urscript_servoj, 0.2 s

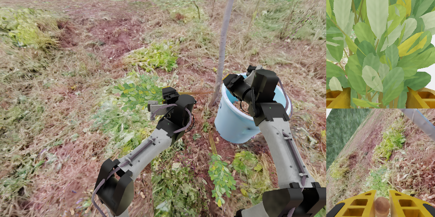R joints -5 87 100 -25 -15 45, 464 -205 454, 95 26 -20, 3 -68 -73, 12. L joints -44 98 90 -1 -61 -97, 447 63 387, 93 37 -7, 8 0 100, 48. Camera -106 78 876, 69 -1 -72, -2 -100 0
servoj([-0.0836, 1.5254, 1.7483, -0.4327, -0.2617, 0.7849]) # right
rq_move(223) # right
servoj([-0.7758, 1.7158, 1.5682, -0.0202, -1.0695, -1.6871]) # left
rq_move(124) # left

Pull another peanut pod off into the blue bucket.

servoj([-0.1517, 1.6134, 1.8253, -0.4943, -0.2284, 0.6930]) # right
rq_move(232) # right
servoj([-0.7750, 1.7158, 1.5682, -0.0220, -1.0695, -1.6855]) # left
rq_move(224) # left
